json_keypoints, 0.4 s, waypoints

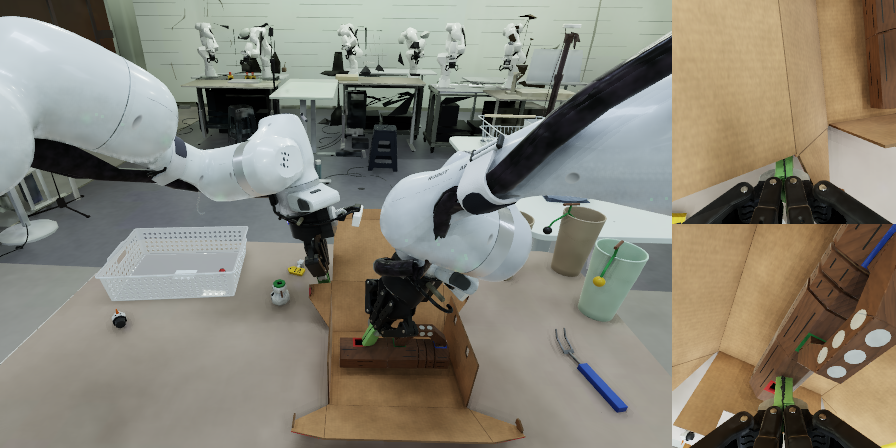R 381 -64 67, -2 37 -93, -87 -47 -17, 0. L 526 25 65, -21 -28 -94, -98 6 20, 0. Camera -99 -21 540, 88 4 -47, 5 -100 1
{"right": {"points": [383.4, -109.2, 178.4, 389.9, -59.6, 68.9, 372.4, -69.0, 65.4]}, "left": {"points": [550.8, 57.6, 177.7, 516.0, 25.1, 67.1, 535.7, 23.9, 63.1]}}

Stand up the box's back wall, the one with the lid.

{"right": {"points": [383.5, -108.2, 172.5, 389.8, -58.7, 62.9, 372.5, -68.0, 59.5]}, "left": {"points": [479.2, 66.0, 197.0, 467.8, 24.2, 84.6, 487.4, 19.8, 86.1]}}
